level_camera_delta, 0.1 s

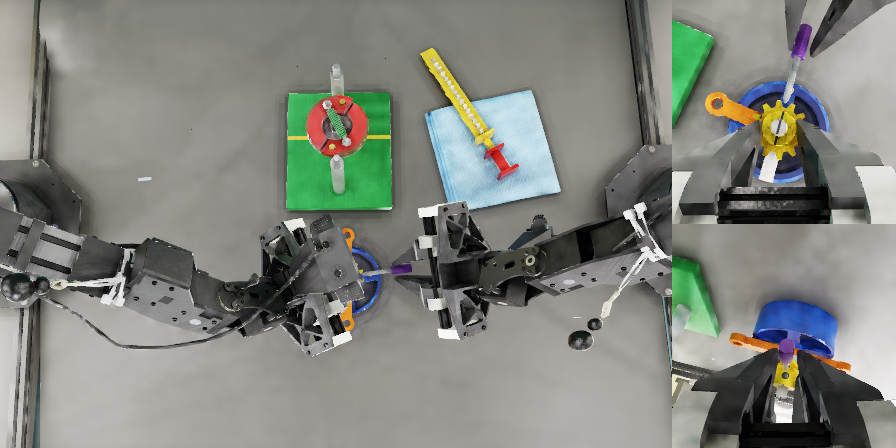R 69 734 88, -58 81 11, 16 24 -96, 10. L -8 733 79, 60 77 24, 38 -1 -92, 23. Camera 805, -3 98 20, 100 3 0

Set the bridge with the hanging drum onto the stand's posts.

R496496499500499501490 L500500500500500500477
